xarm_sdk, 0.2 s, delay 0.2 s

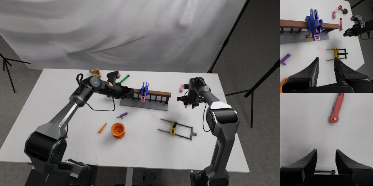R 406 -266 71, -3 -9 -100, -8 -99 9, 36. L 333 91 273, 31 -61 -73, -23 -79 56, 30. Camera -98 10 910, 57 4 -82, 6 -100 0
right.set_servo_cartesian([405.6, -266.4, 70.7, 174.8, 1.1, -4.9])
right.set_gripper_position(307)
left.set_servo_cartesian([332.9, 91.1, 273.4, 142.4, -22.8, 0.3])
left.set_gripper_position(251)

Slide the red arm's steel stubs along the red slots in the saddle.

right.set_servo_cartesian([479.7, -302.7, 60.1, 185.1, -10.8, -22.3])
right.set_gripper_position(308)
left.set_servo_cartesian([333.5, 90.7, 273.8, 142.4, -23.1, 0.2])
left.set_gripper_position(241)
